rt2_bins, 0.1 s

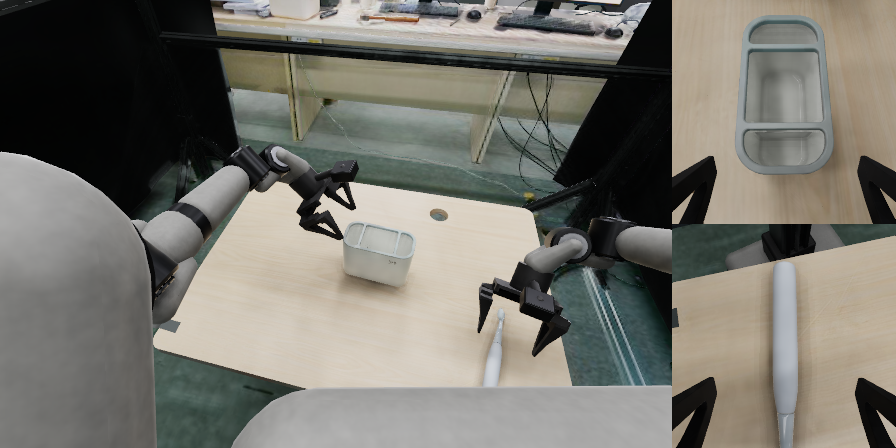R 327 -238 75, -58 30 -76, 47 88 0, 89. L 553 48 147, -23 -67 -71, -95 32 1, 89. Base. Camera 64 62 642, 69 0 -72, 0 -100 -1

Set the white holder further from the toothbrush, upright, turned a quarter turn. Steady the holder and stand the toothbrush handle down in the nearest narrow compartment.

0 128 128 128 128 128 128 2 128 128 128 128 128 128 3 130 127 128
